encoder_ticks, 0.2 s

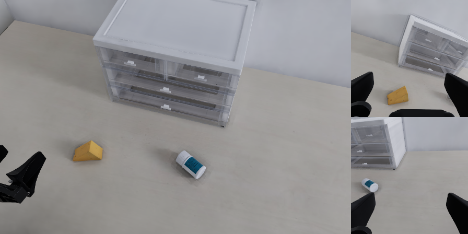R joints 7 2 0 -1 21 9, 173 -251 167, 92 23 -31, 20 -97 -12, 98. L joints -6 -1 0 -11 17 -7, 181 276 197, 98 -9 -18, -3 -95 32, 98. Camera 33 -78 692, 53 16 -83, 28 -96 0
2125,2068,2044,2037,2290,2148,98,1979,2035,2047,1918,2239,1970,98

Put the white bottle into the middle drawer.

2133,2096,2029,2035,2290,2141,94,1979,2035,2047,1918,2239,1970,98
